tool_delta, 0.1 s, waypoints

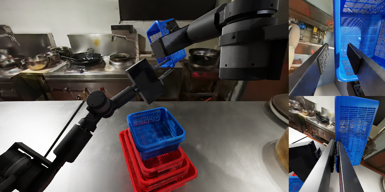R 77 88 494, -21 31 93, 89 -32 31, 3. L 94 183 549, 79 -38 48, -51 -84 16, 35. Base. Camera 580, -1 51 86, 100 1 0

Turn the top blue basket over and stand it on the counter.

R489509510500501501497 L492507450500500500499 B500500499
